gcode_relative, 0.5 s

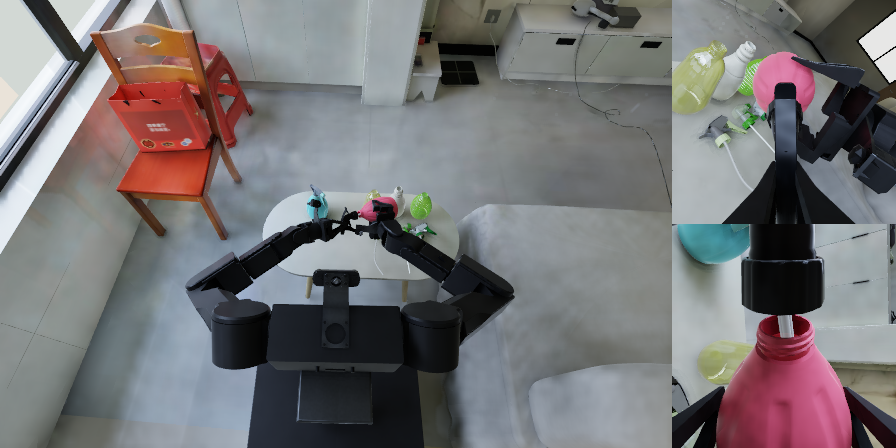R 493 -127 215, 87 34 -37, 42 -7 91, 80. L 433 -18 228, 38 -89 -24, -57 -43 70, 11. Camera -168 -9 1261, 50 1 -86, 1 -100 -1

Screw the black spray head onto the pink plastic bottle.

T1 G91 G1 X0.0 Y0.5 Z0.3 A0.0 B0.0 C0.0 S62.3
T2 G91 G1 X7.7 Y-19.8 Z-3.6 A0.0 B-0.1 C0.1 S0.0
